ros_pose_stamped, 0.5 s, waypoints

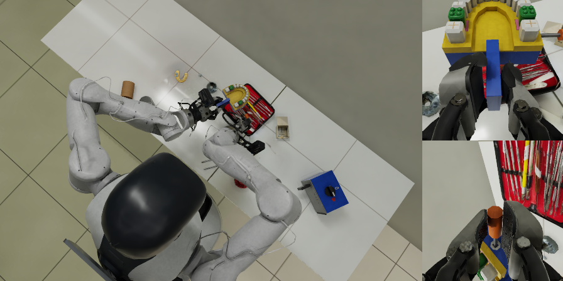R 513 -17 174, 77 -10 -64, -60 23 -76, 14. L 494 114 186, 89 -36 -27, -37 -93 0, 13. Camera 172 -92 1348, 15 12 -98, 64 -77 0
right_pose: {position: {x: 0.5128, y: -0.0171, z: 0.1742}, orientation: {x: -0.543, y: 0.723, z: -0.300, w: 0.304}}
right_gripper: {position: 0.0137}
left_pose: {position: {x: 0.4938, y: 0.1144, z: 0.1864}, orientation: {x: 0.782, y: -0.150, z: 0.593, w: 0.117}}
left_gripper: {position: 0.0129}

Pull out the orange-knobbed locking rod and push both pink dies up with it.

right_pose: {position: {x: 0.4818, y: -0.0995, z: 0.1749}, orientation: {x: -0.543, y: 0.723, z: -0.301, w: 0.303}}
right_gripper: {position: 0.0000}
left_gripper: {position: 0.0000}
